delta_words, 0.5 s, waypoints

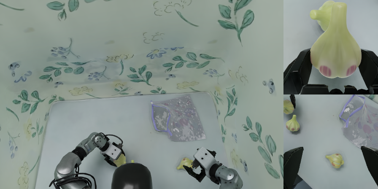R 186 807 151, -49 71 51, 72 0 70, 82. L -124 1007 184, 55 73 -41, -57 -3 -82, 57. Camera 1070, -1 88 48, 100 2 0

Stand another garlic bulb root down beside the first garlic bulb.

R right 0 tipaway 0 open 1 L right 13 down 12 away 14 tipaway 0 close 6
